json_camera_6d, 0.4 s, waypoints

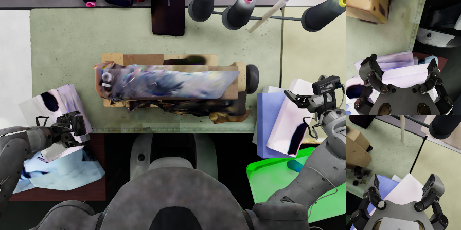R 460 -114 727, -29 -79 54, 93 -37 -5, 121. L -367 53 819, 41 -16 90, 22 97 7, 121. Camera 938, -1 7 -100
{"right": {"position": [0.460, -0.114, 0.727], "rotation": [-0.242, -0.491, -0.837, 0.927, -0.371, -0.050], "gripper": 0.121}, "left": {"position": [-0.367, 0.053, 0.819], "rotation": [0.886, -0.168, -0.433, 0.218, 0.973, 0.070], "gripper": 0.121}}

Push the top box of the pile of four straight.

{"right": {"position": [0.460, -0.114, 0.727], "rotation": [-0.242, -0.491, -0.837, 0.927, -0.371, -0.050], "gripper": 0.121}, "left": {"position": [-0.376, 0.063, 0.820], "rotation": [0.896, -0.129, -0.426, 0.174, 0.982, 0.069], "gripper": 0.121}}
